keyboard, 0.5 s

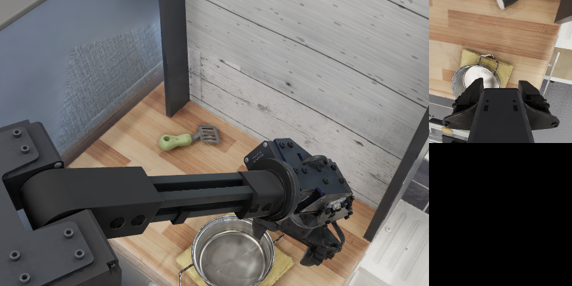R 79 535 262, -10 98 15, 86 16 -48, 52. Camera 610, 0 80 60, 100 0 0

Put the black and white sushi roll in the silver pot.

> d32 r1 w48 i5 l8 z4
